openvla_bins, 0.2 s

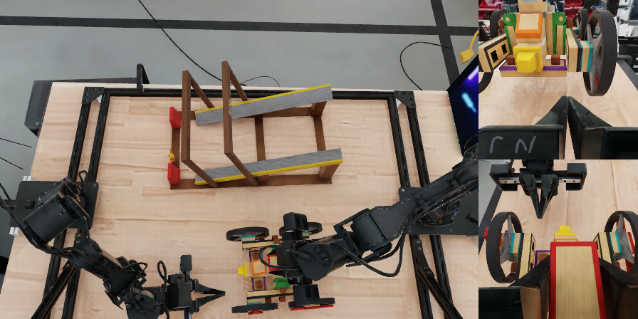R 75 224 843, -70 33 63, -8 -92 39, 31. L -45 310 903, 97 0 22, 9 92 -39, 0. Camera 1029, 1 -40 -92

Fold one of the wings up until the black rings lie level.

128 128 128 128 128 128 38 143 135 133 128 128 128 0
